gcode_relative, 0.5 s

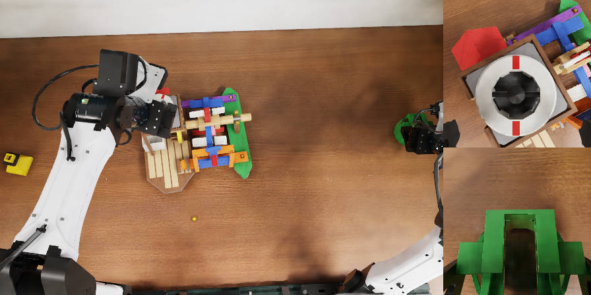R 394 -496 53, 67 6 -74, 2 -100 -6, 79. L 388 162 217, 46 -19 -87, -37 -93 1, 89. Camera 19 32 914, 37 -2 -93, -4 -100 0

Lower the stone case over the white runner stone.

T1 G91 G1 X39.0 Y39.4 Z38.0 A1.1 B0.7 C4.2 S38.7
T2 G91 G1 X10.4 Y43.2 Z22.2 A0.9 B0.3 C13.0 S89.7
